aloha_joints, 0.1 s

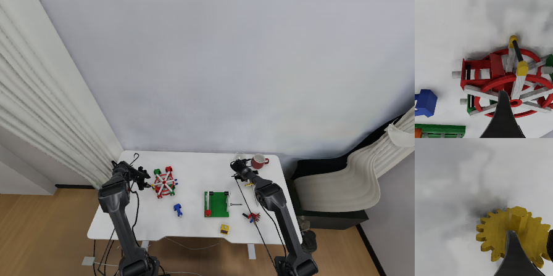R joints 22 148 -112 -32 66 36, 476 -224 96, 12 -47 -87, 3 -88 48, 30. L joints 26 135 -93 -29 56 -64, 435 404 112, 14 -37 -92, 96 26 4, 51. Camera -63 62 1103, 66 -1 -75, 1 -100 2
[0.446, 2.362, -1.622, -0.506, 0.973, -1.110, 0.51, 0.377, 2.591, -1.953, -0.567, 1.149, 0.622, 0.30]

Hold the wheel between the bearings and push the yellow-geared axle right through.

[0.449, 2.389, -1.669, -0.479, 1.011, -1.129, 0.52, 0.376, 2.588, -1.955, -0.567, 1.150, 0.622, 0.30]
